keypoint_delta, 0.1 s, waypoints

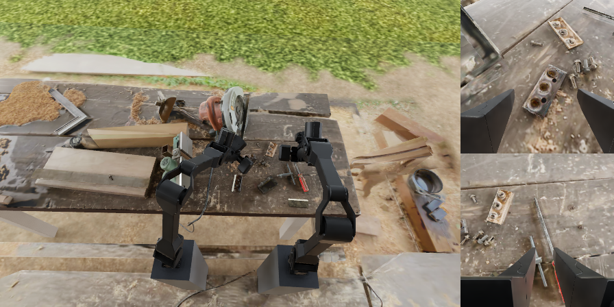R 288 839 514, 4 88 47, 99 1 -10, 19. L 60 910 566, 55 70 45, 65 -2 -76, 66. Camera 965, 1 85 53, 100 -1 0

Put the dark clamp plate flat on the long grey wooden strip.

R493504502475500502521500498 L503508502503499497497500504
